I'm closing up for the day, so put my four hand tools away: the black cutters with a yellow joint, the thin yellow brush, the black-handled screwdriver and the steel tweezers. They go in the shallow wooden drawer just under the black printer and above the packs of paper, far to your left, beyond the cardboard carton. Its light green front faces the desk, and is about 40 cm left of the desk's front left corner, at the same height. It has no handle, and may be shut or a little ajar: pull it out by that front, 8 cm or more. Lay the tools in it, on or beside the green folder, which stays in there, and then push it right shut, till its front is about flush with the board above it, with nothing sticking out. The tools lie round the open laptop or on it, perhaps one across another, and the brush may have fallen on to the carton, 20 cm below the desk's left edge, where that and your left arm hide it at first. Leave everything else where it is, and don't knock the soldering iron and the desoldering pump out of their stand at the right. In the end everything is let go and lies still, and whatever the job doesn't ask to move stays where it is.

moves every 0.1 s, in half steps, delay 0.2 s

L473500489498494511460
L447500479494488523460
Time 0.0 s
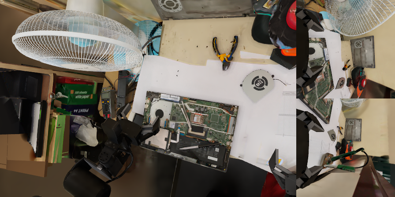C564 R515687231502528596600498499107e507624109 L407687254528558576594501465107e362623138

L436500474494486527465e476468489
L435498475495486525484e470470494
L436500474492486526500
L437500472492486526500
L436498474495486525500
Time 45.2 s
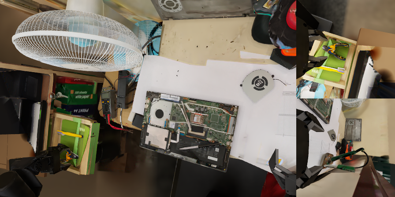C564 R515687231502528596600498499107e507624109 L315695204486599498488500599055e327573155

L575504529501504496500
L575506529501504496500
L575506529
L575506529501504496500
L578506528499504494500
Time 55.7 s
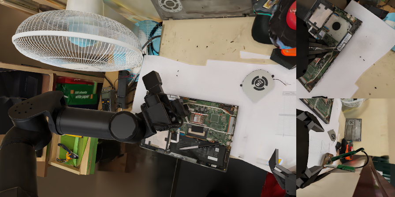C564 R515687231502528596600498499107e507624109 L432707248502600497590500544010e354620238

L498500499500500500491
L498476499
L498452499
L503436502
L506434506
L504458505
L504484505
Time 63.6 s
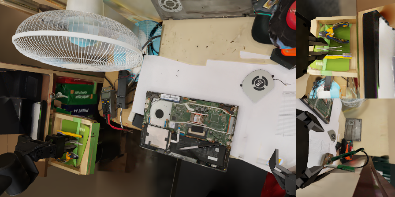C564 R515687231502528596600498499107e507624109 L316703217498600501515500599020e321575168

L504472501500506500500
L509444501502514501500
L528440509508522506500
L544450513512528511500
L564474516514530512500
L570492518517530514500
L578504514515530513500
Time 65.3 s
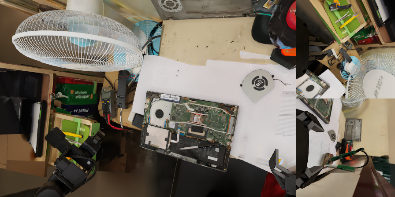C564 R515687231502528596600498499107e507624109 L359693228479589540579492560020e319585180

L573494520492524512500e509550526
L573490525487522513500
L575486529483518510500
L578482528483520508500
L577484525481526507500
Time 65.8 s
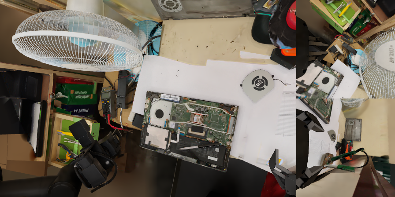C564 R515687231502528596600498499107e507624109 L374692230476591534590508543020e321597189

L574488519485532504500
L574490516490534501500
L567496504490536501500
L563500504491538499500
L559502501494538498500
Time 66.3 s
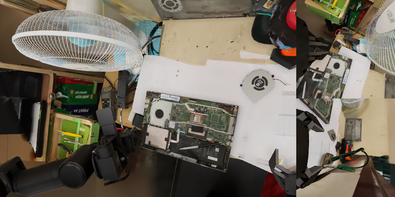C564 R515687231502528596600498499107e507624109 L394690232479594526598518512020e328615190

L558502500494538498500
L557504495494538498500
L555504496495538497500
L555504494495538497500
L554504495496538495500
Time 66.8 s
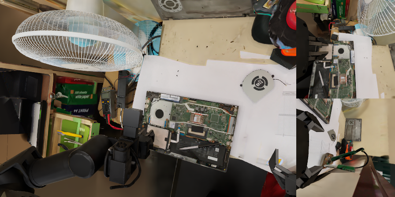C564 R515687231502528596600498499107e507624109 L407691231489596525596517480020e334623196

L554504495496538495500e525520541
L552504494496538495500e526518547
L553506492498540496500
L552506491496538495500
L552506491496538495500
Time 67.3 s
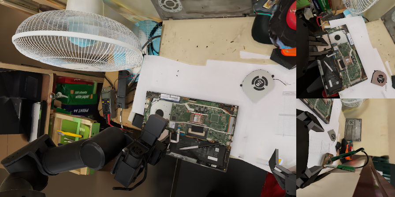C564 R515687231502528596600498499107e507624109 L420692229501597523584512447020e341629205

L549506495497538493500
L550506490497538493500e531506550
L549506492499538494500e534504554
L549506492499540494500
L549506492499540494500
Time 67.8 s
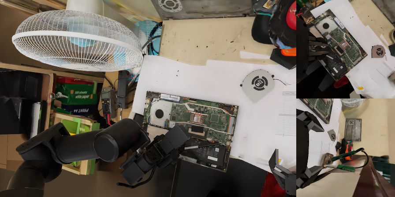C564 R515687231502528596600498499107e507624109 L433694226514598517561505421020e349634214

L527504499499522497500
L524502500499518497500e518492534
L528504495498524496500e519490539
L529504496501524496500
L516502498501514498500
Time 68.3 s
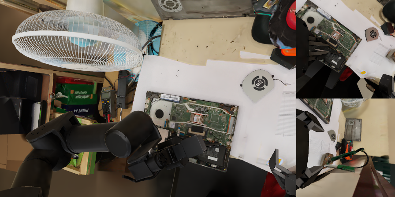C564 R515687231502528596600498499107e507624109 L442695223522597510538501407020e357635222

L512502496499510497500e509488526
L514502497499512497500e509484533
L512500501501512498500
L513500499501512498500
L514502497498512499500
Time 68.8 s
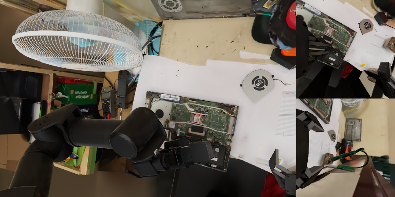C564 R515687231502528596600498499107e507624109 L447696222526596507525500403020e360633229

L514502497498510499500e513484531
L512502501501508498500e510480531
L502502504
hold
hold
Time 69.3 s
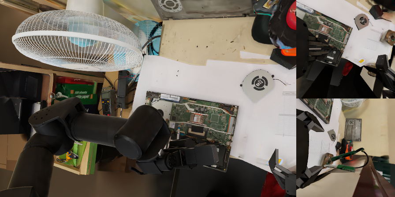C564 R515687231502528596600498499107e507624109 L450697222527596504516500401020e363631234

hold
L498514499500498500506
L498526499500498500506
L496530495499498502505
L496520495
L498516496e499492509
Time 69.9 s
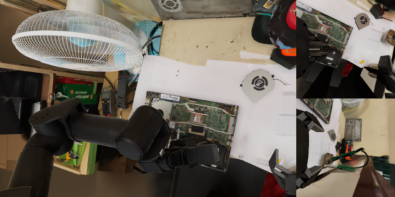C564 R515687231502528596600498499107e507624109 L450700222528596505517500401025e363631234

L499516497e501492510
L496516502
L497516501
L497516501
L498516499
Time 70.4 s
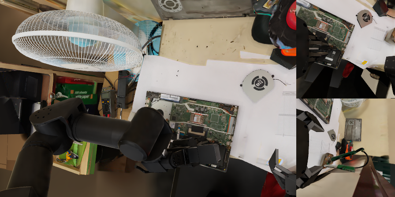C564 R515687231502528596600498499107e507624109 L450704222527596505517500401026e363631234

L498512496
L499506497
hold
hold
hold
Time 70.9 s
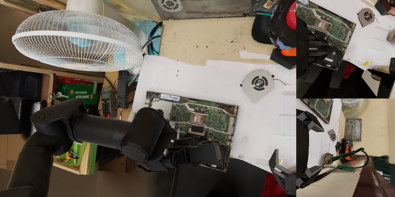C564 R515687231502528596600498499107e507624109 L450706222527596505517500402026e363631234

L499500497498500499474
L499500497498500499474
L497500501500500500484
L500500500500500500490
L500500500500500500490
L500500500500500500490
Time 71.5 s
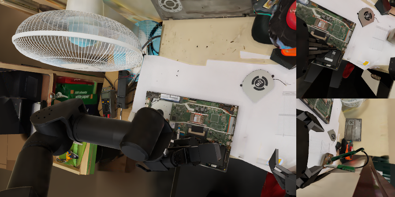C564 R515687231502528596600498499107e507624109 L450706221528596504517500402011e363631234

L500476500
L500450500
L504436505
L503434509
L504460508
L506486509
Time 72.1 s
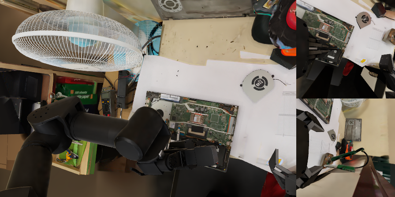C564 R515687231502528596600498499107e507624109 L449697220527596504517499402011e363630235

L502498504
L502498504
L502498504
L502498504
L502498504
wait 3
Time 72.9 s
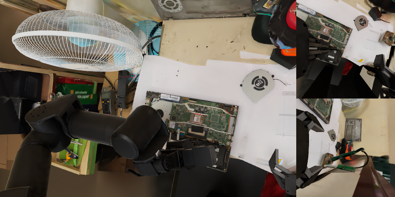C564 R515687231502528596600498499107e507624109 L450694221527596504517500402011e361629235

hold
L478496507508486498490
L457494514516472498490
L442494507517466500490
L443494505517464500490
L442494504516464498490
L442494504516466498490
L442494504516466498490
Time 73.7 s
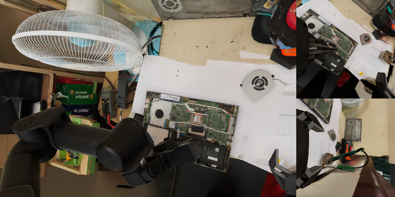C564 R515687231502528596600498499107e507624109 L439692226525593527543514411011e350627227

L442496504514464497490
L438496502513464499490
L438496499512464501490
L436496498512464501490
L435498500512464501490
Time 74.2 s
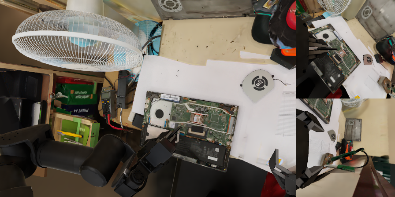C564 R515687231502528596600498499107e507624109 L425690231515587548569526433011e338621216

L433498499511464502490
L433498499511464502490e477484458
L432500497509464501490e479482459
L428500500506460502490
L427500501505460503490
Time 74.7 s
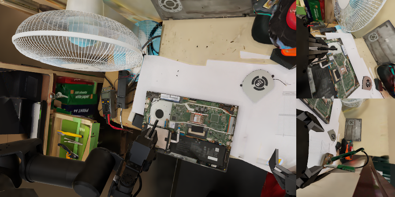C564 R515687231502528596600498499107e507624109 L409688233497580560587532463011e331616206

L427500501505462503490
L422502498501462503490
L420502494496460502490
L421502492492460502490
L420504490487462501490
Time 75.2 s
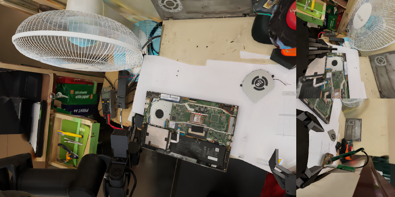C564 R515687231502528596600498499107e507624109 L391687234475577559594534496011e326611196

L423502492488464499490
L424502495489466498490
L424504495492466497490
L423502496493468496490e485432550
L424504495494468494490
